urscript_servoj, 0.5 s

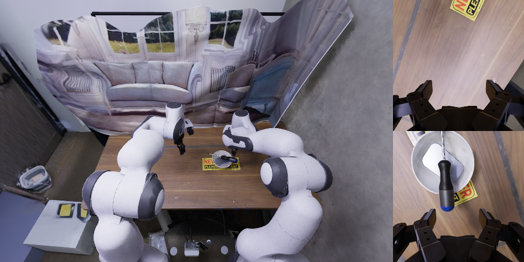R joints -27 20 31 -114 -19 131 -95, 601 -243 173, 1 -7 -100, 90 -43 4, 66. L joints -21 5 7 -117 -1 121 7, 550 119 269, -1 0 -100, -90 -44 1, 81. Camera -112 29 1153, 67 -1 -74, -2 -100 0
servoj([-0.4787, 0.3554, 0.5328, -1.9979, -0.3358, 2.2795, -1.6584]) # right
rq_move(56) # right
servoj([-0.3606, 0.0852, 0.1249, -2.0349, -0.0181, 2.1114, 0.1137]) # left
rq_move(13) # left

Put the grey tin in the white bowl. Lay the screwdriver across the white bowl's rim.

servoj([-0.6153, 0.2163, 0.5480, -2.0734, -0.2136, 2.2265, -1.8747]) # right
rq_move(31) # right
servoj([-0.3602, 0.0895, 0.1253, -2.0270, -0.0177, 2.1110, 0.1143]) # left
